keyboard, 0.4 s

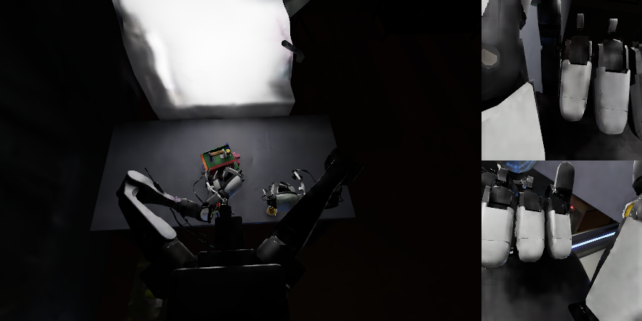R 150 1058 450, -36 81 47, 89 13 44, 61, tips 37 118 72, 41 31 80, 24 76 9, 40 74 -4, 55 72 -17. L -69 1081 542, -23 70 68, 92 -7 39, 20, tips 32 -94 72, 32 -47 74, 19 -71 12, 33 -72 -1, 47 -71 -13. Camera 1194, 1 88 48, 100 -1 0

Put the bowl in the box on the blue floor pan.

R> d4 f33 s27 i7 e3 l1 z6 L> x20
